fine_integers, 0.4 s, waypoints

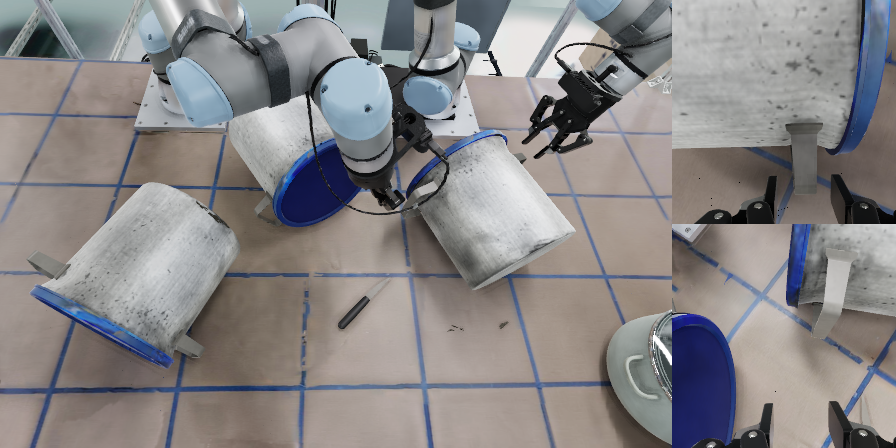R 477 122 230, -24 24 -94, 81 59 -6, 41. L 321 497 190, 13 -40 -91, -92 -40 5, 41. Camera 867 4 795, -49 6 -87, 2 100 6
47665,12209,22975,-12883,-24936,-1461,4051,32130,49710,19013,23723,-15340,4829,4064

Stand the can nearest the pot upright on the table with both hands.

44398,22514,21772,-15947,-24384,-1175,4030,32129,49710,19013,23726,-15340,4835,4000
